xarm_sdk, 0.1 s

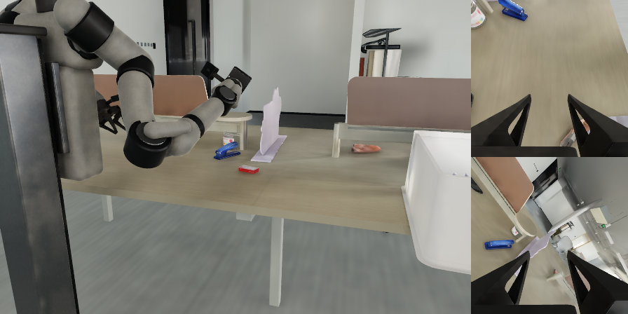R 428 -295 305, 94 34 -1, 21 -53 82, 65. L 410 197 122, 8 -65 -75, -100 -9 -2, 65. Camera -676 -784 389, 88 39 -26, 40 -92 0
right.set_servo_cartesian([427.6, -294.6, 305.1, 91.0, -34.9, 109.6])
right.set_gripper_position(614)
left.set_servo_cartesian([410.1, 196.9, 122.2, -178.6, -41.0, -85.5])
left.set_gripper_position(613)

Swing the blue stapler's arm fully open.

right.set_servo_cartesian([442.2, -300.4, 294.4, 87.6, -43.1, 106.7])
right.set_gripper_position(622)
left.set_servo_cartesian([416.2, 191.4, 119.3, -179.3, -45.0, -85.5])
left.set_gripper_position(619)
